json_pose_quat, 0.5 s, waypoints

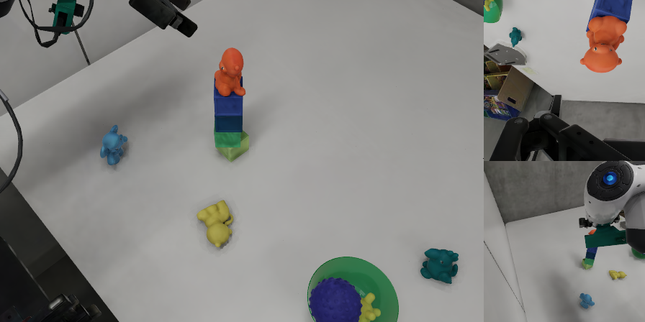R 621 208 366, 49 -53 -69, 54 81 -24, 88. Camera 283 -246 831, 38 38 -84, 71 -70 0
{"arm": {"position": [0.621, 0.208, 0.366], "rotation": [0.330, 0.223, 0.892, -0.215], "gripper": 0.088}}

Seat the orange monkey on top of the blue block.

{"arm": {"position": [0.619, 0.207, 0.368], "rotation": [0.329, 0.221, 0.892, -0.214]}}
